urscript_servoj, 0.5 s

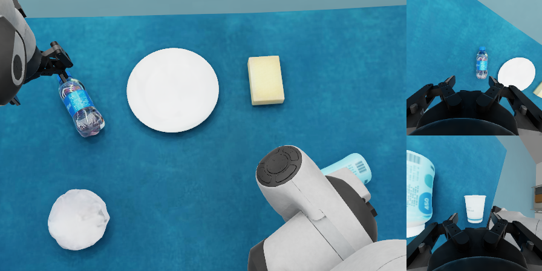R joints -15 -18 38 -174 -11 132 49, 191 -256 83, -31 -44 -84, -84 -29 46, 85. L joints 27 4 -25 -131 3 136 -69, 524 267 186, 1 1 -100, 40 -92 0, 85. Camera 130 8 995, 32 -3 -95, -10 -99 0
servoj([-0.2624, -0.3155, 0.6580, -3.0368, -0.1859, 2.3063, 0.8610]) # right
rq_move(0) # right
servoj([0.4694, 0.0760, -0.4402, -2.2893, 0.0564, 2.3654, -1.2080]) # left
rq_move(1) # left

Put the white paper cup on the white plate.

servoj([-0.3604, -0.2126, 0.6647, -3.0637, -0.3458, 2.4096, 0.9679]) # right
rq_move(37) # right
